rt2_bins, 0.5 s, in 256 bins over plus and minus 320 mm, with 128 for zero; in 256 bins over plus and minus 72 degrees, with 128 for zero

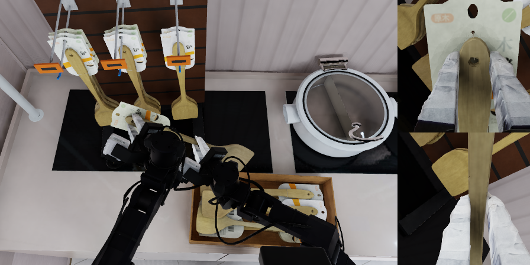R 385 180 286, 85 48 -23, 48 -49 73, 16. L 397 335 383, 80 55 -23, 53 -48 70, 25. Camera 72 161 1042, 42 2 -91, 3 -100 0

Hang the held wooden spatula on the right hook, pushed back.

0 128 128 129 129 128 128 128 128 128 128 128 128 128 255
